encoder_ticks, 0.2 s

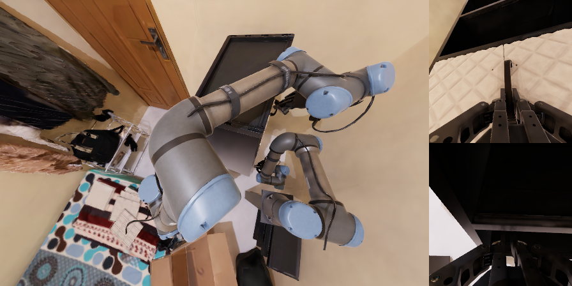R joints -91 -202 -102 41 128 -80, 294 -279 335, 11 61 -79, 98 -18 0, 11. L joints -138 -125 -62 -92 122 67, 472 -206 1080, 30 47 -83, -87 48 -4, 13. Camera 71 -20 1598, 31 15 -94, 18 -98 -10
1008,-255,882,2520,3500,1138,11,479,627,1339,996,3441,2805,13

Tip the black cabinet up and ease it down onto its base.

1006,-257,885,2518,3500,1137,10,477,623,1343,991,3442,2802,0
